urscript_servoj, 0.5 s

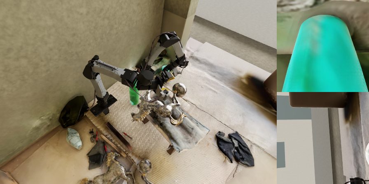R joints 22 85 79 -12 -35 75, 374 41 496, 49 83 -24, -6 -24 -97, 92. L joints 59 123 61 -46 -25 55, 76 484 81, -50 -2 -86, 1 -100 1, 94. Camera 656 -494 1197, -42 42 -80, 71 71 0
servoj([0.3906, 1.4787, 1.3741, -0.2060, -0.6161, 1.3173]) # right
rq_move(6) # right
servoj([1.0251, 2.1483, 1.0716, -0.8043, -0.4293, 0.9546]) # left
rq_move(0) # left

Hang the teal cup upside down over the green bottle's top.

servoj([0.3906, 1.4768, 1.3741, -0.2059, -0.6161, 1.3173]) # right
rq_move(4) # right
servoj([1.0550, 2.1586, 1.0337, -0.7415, -0.4418, 0.9923]) # left
